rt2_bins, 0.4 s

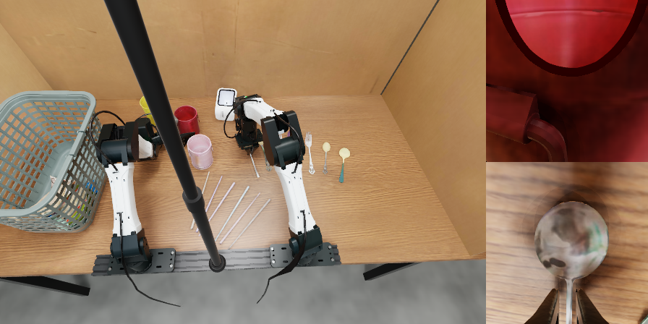R 417 -108 16, -9 -3 -100, 25 -97 1, 11. L 542 156 31, 57 -81 -15, -82 -58 2, 89. Camera -181 -49 852, 55 -3 -84, -4 -100 1

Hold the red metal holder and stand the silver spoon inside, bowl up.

0 129 129 148 127 127 128 242 128 128 128 128 128 128 28
